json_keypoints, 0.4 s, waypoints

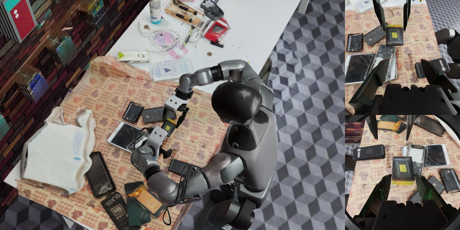R 288 -37 82, 4 71 -71, 100 -7 -2, 50. L 265 70 92, -9 -71 -70, -99 10 2, 70. Camera -142 765 1684, 24 -45 -86, -88 -47 0
{"right": {"points": [283.7, -121.9, 166.4, 253.0, -34.5, 82.4, 323.2, -39.5, 81.0]}, "left": {"points": [276.2, 155.1, 175.9, 220.4, 74.4, 93.4, 310.2, 65.0, 91.3]}}

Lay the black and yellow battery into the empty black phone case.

{"right": {"points": [289.6, -106.0, 169.5, 259.0, -21.9, 84.6, 316.4, -21.6, 83.6]}, "left": {"points": [280.1, 160.3, 178.1, 233.1, 70.4, 99.6, 323.8, 70.0, 98.1]}}
